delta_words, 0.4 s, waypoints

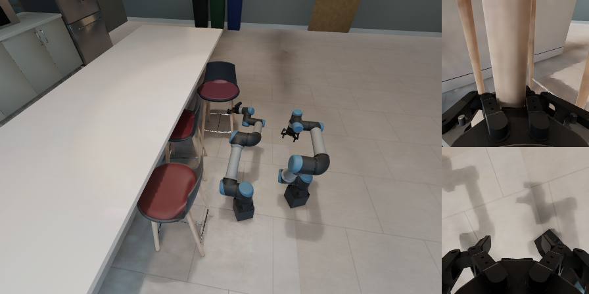R 590 1278 1354, -2 100 0, 88 2 -47, 85. L 84 1338 1876, -76 36 55, 60 5 80, 15. Camera 1746, 0 71 70, 100 0 0

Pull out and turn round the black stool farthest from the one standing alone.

R right 0 L right 20 down 2 away 13 tipaway 1 cw 3 tipright 1 close 1
